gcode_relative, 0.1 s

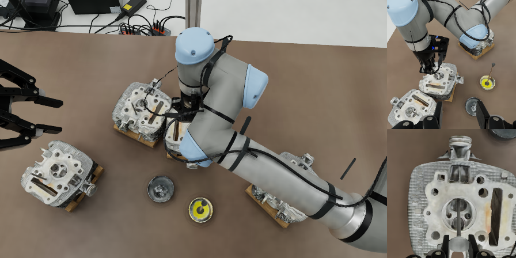R 549 -41 162, 0 -2 -100, 0 100 -2, 26. L 382 196 473, 18 -65 -74, -98 -16 -10, 44. Camera 210 -29 846, 40 -1 -92, 4 -100 3

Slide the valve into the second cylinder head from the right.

T1 G91 G1 X-0.9 Y0.0 Z-2.1 A0.0 B0.0 C0.0 S0.0
T2 G91 G1 X0.0 Y0.0 Z0.0 A0.0 B0.0 C0.0 S44.0
